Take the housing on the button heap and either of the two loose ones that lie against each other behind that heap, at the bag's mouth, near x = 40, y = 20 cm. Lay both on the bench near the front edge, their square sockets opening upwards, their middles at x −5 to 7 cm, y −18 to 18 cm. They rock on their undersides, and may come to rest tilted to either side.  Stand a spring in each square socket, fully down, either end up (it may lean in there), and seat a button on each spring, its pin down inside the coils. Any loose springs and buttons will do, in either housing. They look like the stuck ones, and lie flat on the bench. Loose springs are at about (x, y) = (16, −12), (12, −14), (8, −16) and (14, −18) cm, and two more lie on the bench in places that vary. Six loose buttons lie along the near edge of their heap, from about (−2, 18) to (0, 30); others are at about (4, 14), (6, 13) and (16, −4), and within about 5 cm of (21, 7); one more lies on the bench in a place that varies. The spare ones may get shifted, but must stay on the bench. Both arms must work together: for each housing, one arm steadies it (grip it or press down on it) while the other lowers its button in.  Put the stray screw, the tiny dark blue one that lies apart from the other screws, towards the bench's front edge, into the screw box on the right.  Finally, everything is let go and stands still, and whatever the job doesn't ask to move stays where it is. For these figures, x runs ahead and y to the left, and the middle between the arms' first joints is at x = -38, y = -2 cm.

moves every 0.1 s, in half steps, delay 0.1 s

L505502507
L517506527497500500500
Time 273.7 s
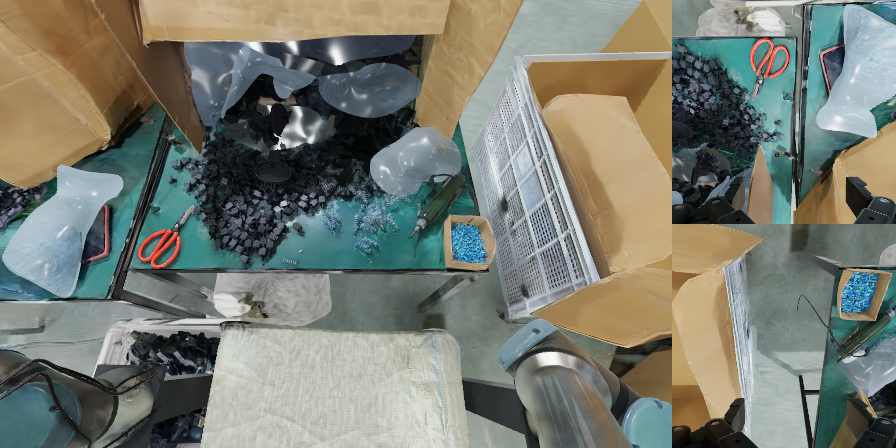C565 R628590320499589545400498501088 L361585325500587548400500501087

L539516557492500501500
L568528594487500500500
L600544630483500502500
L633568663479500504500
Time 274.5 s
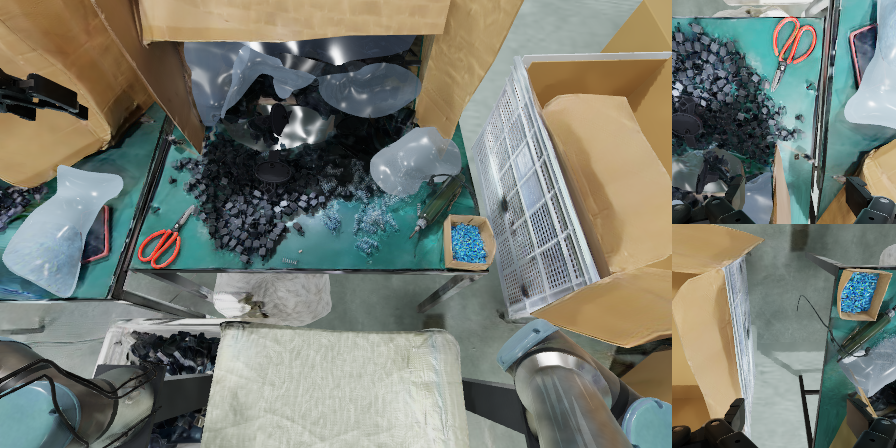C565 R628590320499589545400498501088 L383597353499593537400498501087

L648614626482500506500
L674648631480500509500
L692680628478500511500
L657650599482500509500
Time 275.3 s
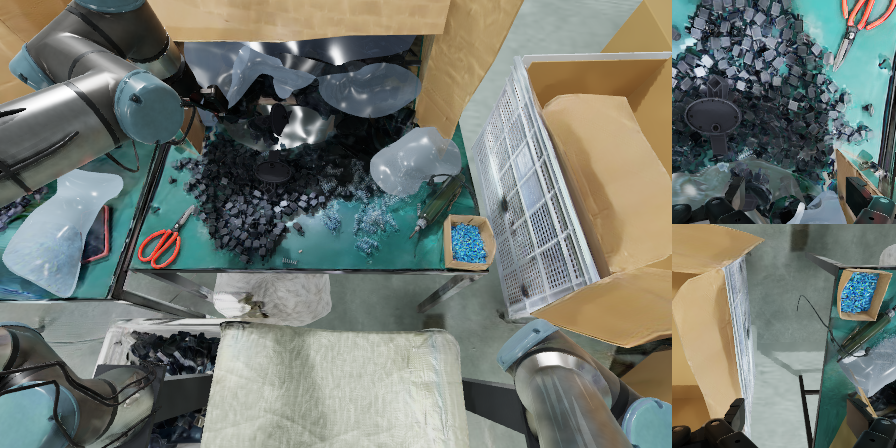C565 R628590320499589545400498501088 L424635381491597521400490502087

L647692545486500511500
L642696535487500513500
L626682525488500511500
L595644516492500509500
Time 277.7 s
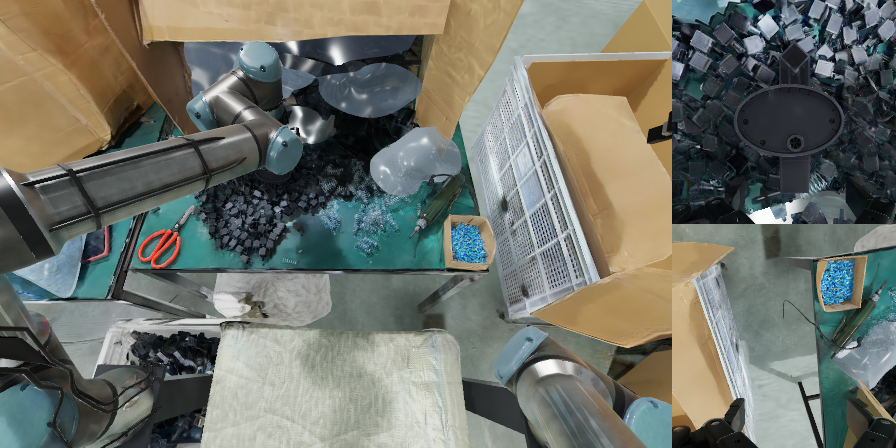C565 R623598329493592539403485518088 L449669387484598513401483503087

R439570566481538523500
R429578568480540522500
R420584569478542521500
R409590568478544521500
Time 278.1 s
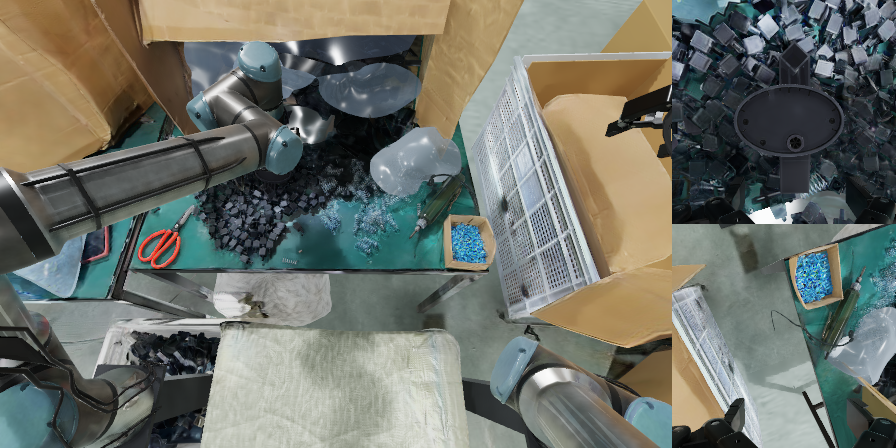C565 R615606337490594532409478535088 L449669387484598513401483503087

R400596566476546519500
R390602563475548518500
R381610558473550517500
R373614551473550514500
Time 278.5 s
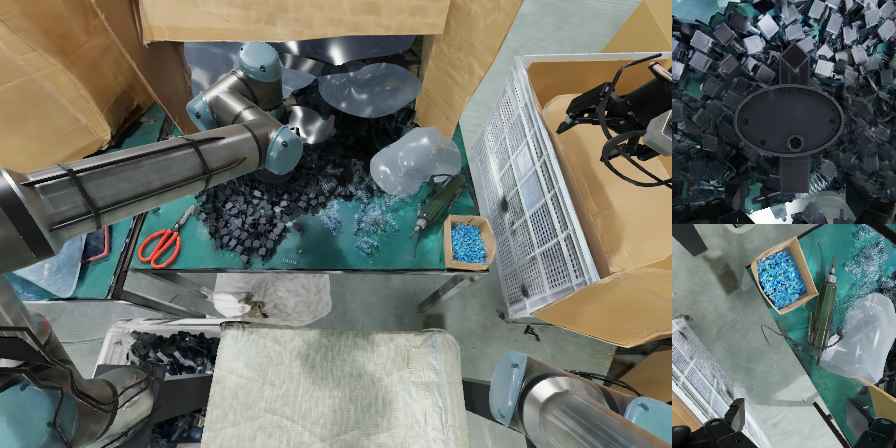C565 R603618345487596525420475554088 L449669387484598513401483503087

R368618545473550511500
R362620537474550507500
R358624529475550505500
R354624521475550503500
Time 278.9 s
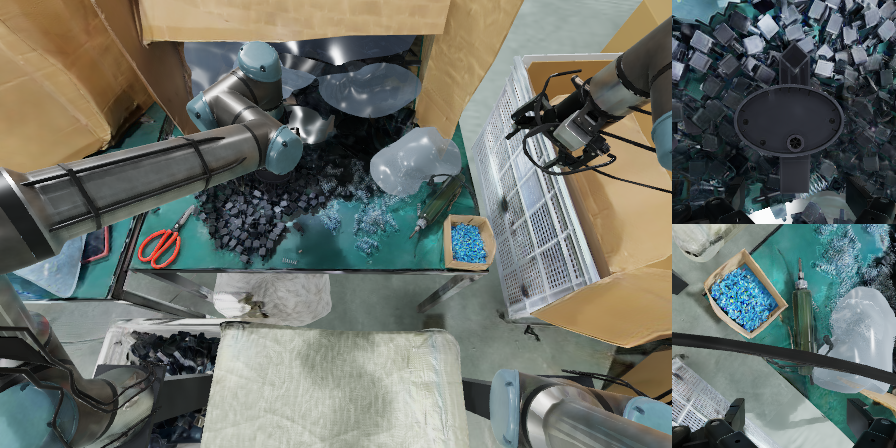C565 R588632350487598517434479572088 L449669387484598513401483503087

R353624512477550500500
R353624504478550498500
R354622495481548498500
R356620486483548496500
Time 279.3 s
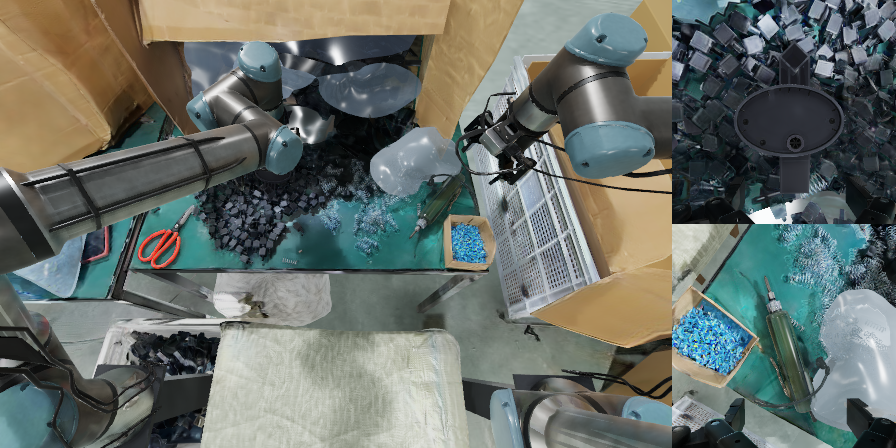C565 R570647352490599509451487586088 L449669387484598513401483503087

R363618479484546495500
R369614471485542493500
R377610467488540493500
R385604463489538491500
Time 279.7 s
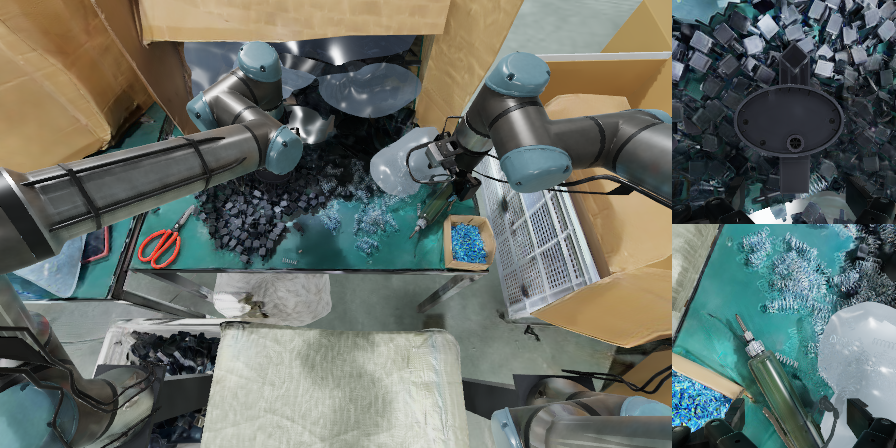C565 R554661349493600504468494594088 L449669387484598513401483503087

R395596461492534491500
R405588461494532492500
R417578463494528492500
R428568465495524493500
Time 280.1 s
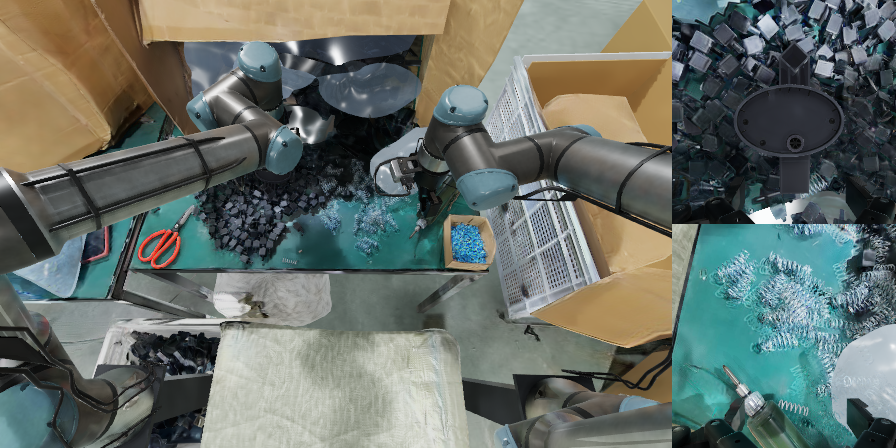C565 R542672345497600501481498598088 L449669387484598513401483503087

R441558468497520495500
R453546475498516496500
R465532482498510496500
R479522488500506497500
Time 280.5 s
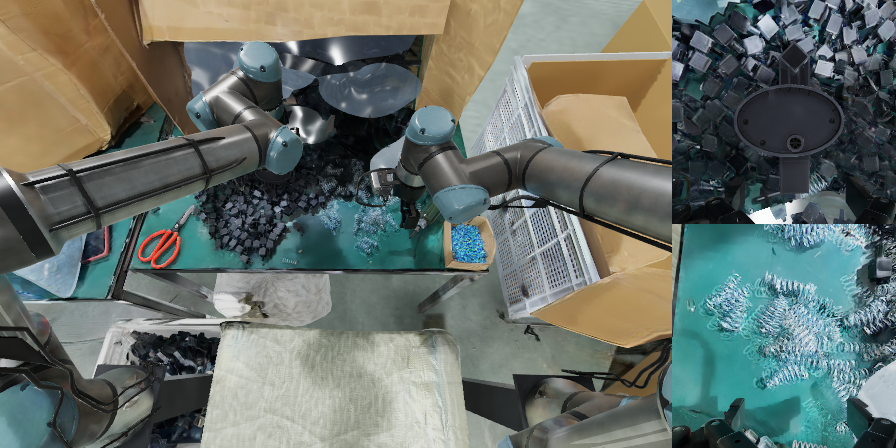C565 R535679341499600500489500599088 L449669387484598513401483503087

R488514493
R493506497
R497504497
hold
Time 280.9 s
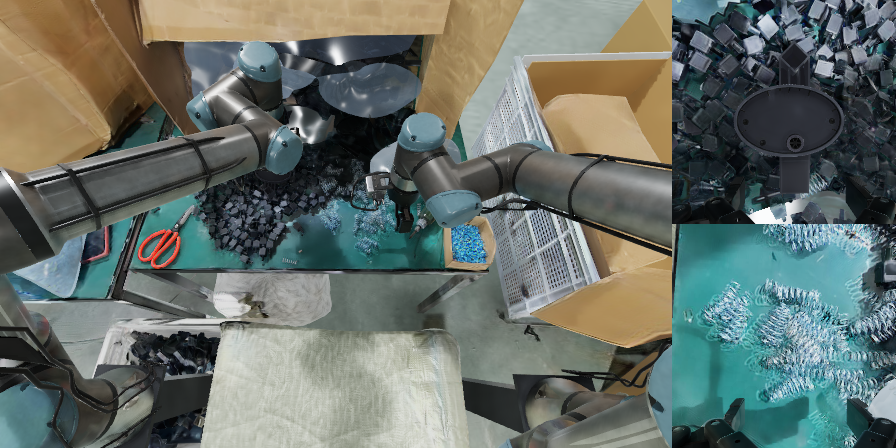C565 R533680340500600500491500600088 L449669387484598513401483503087

hold
hold
R500512500500500500460 L497504503500500500478
R500520500500500500460 L495510506503500500478
R500520500500500500460 L492514509503500500460
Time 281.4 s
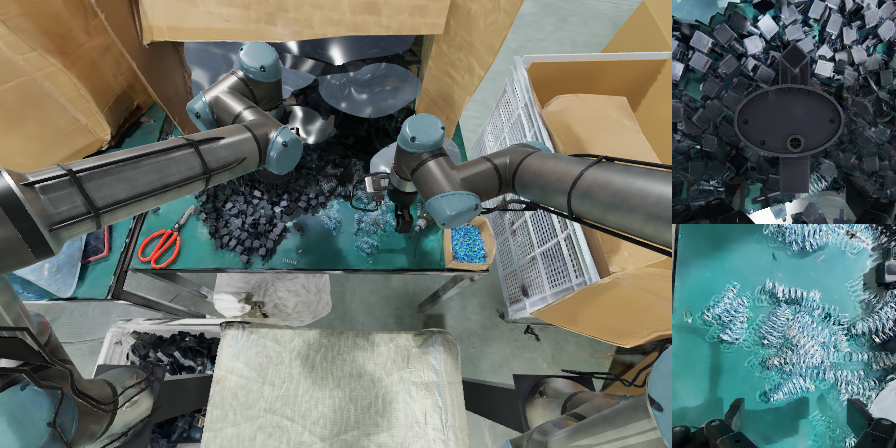C565 R533681340500600500491500600088 L449669387484598513401483503087

R500516500 L490520512506500499460
R500522500500500500474 L491526511503500500464
R500528500500500500490 L492532506503500500478
R500532500 L495532503502500501485
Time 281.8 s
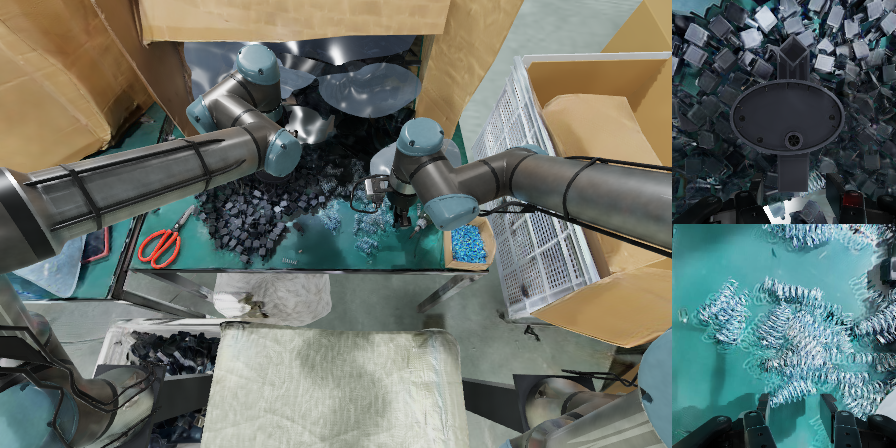C565 R533683340500600500491500600048 L448671388484598515401484503047

R500530500 L496530502
R500524500 L497526500
R500516500 L499518502
R500510500 L499514502
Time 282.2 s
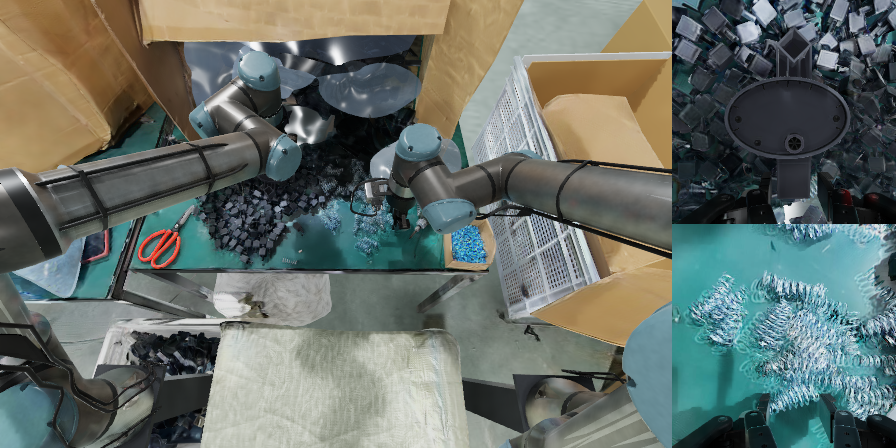C565 R533686340500600500491500600046 L448674389484598515401483503043

R500506500500500500460 L500508500500500500460
R500502500500500500460 L500506500500500500460
R500500500500500500460 L500506500500500500460
L500504500
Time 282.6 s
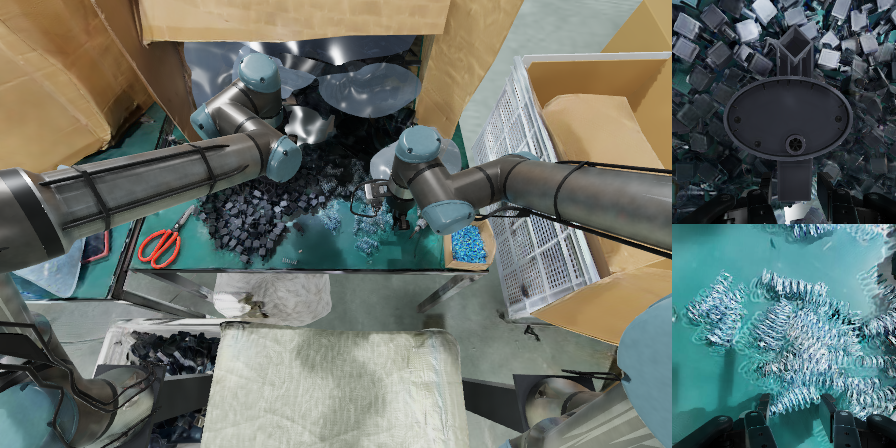C565 R533687340500600500491500600038 L448675389484597516401483503035

R500500500500500500462 L500504500499500502464
R500500500500500500462 L500504500499500502470
R500460500500500500462 L500460500499500502470
R500420500 L500416500500500500470
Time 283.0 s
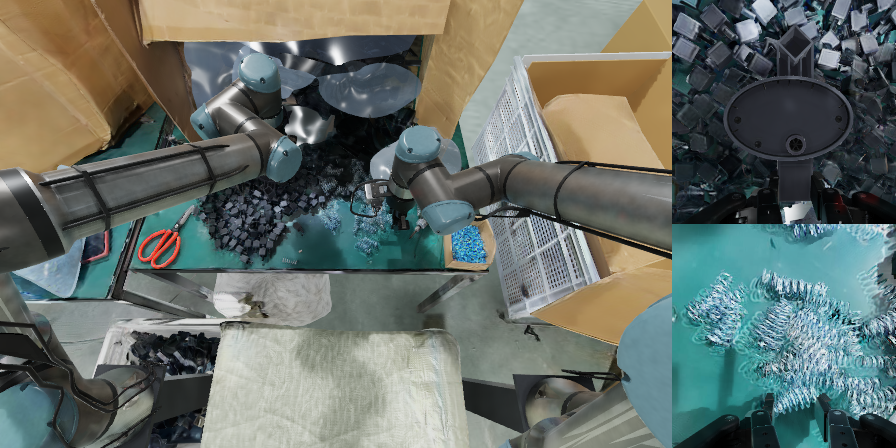C565 R533687340500600500491500600038 L448675389484597515401483503030

R500420500 L500416500
R497432503 L500428500
R499458502 L500456500
R499476502 L500476500
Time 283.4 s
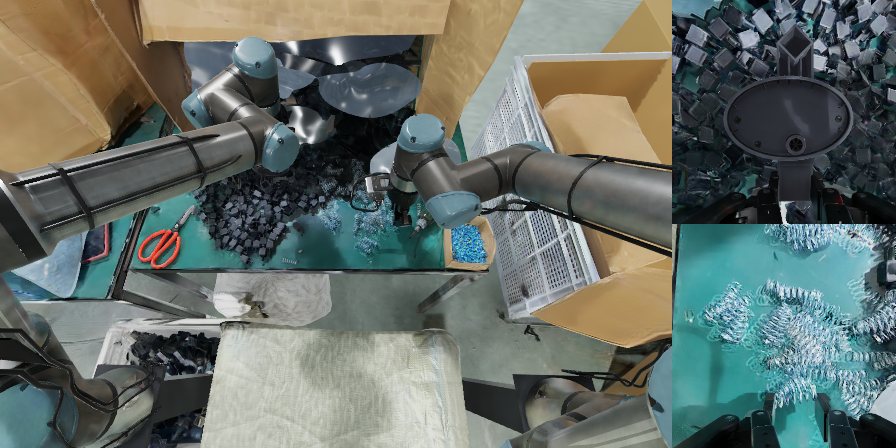C565 R534679340500600500491500600038 L448666389484597515401483503030

R499486502 L500488500
R499490502 L502494501
R499494502
R499494502
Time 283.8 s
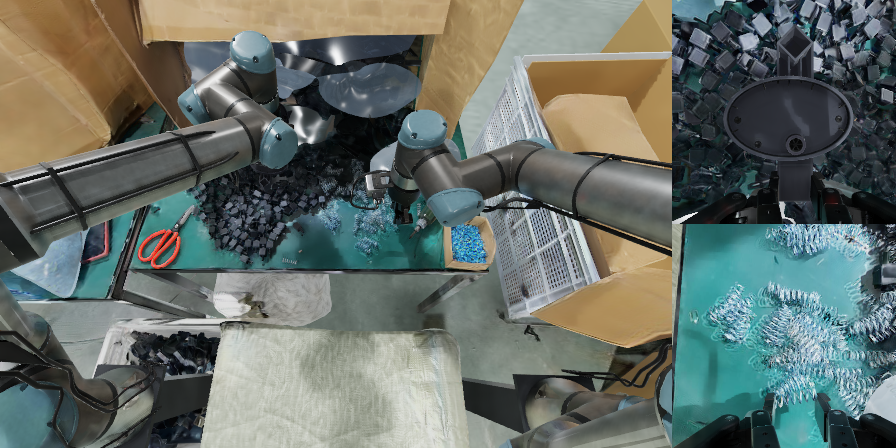C565 R533678340500600500491500600038 L448664389484597515401483503030

R500496503
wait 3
R504504470
R516514397
R530526326
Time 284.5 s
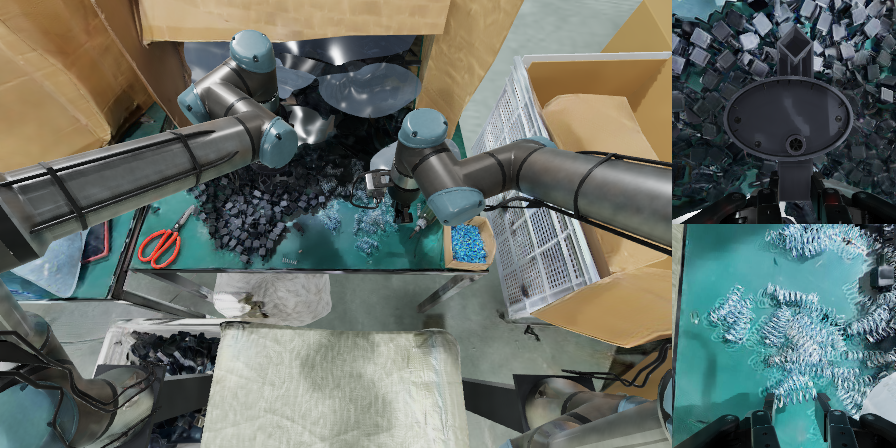C565 R534677338500600500491500600038 L448664389484597516401483503030

R534532306
R531526342
R520520393
R512512440
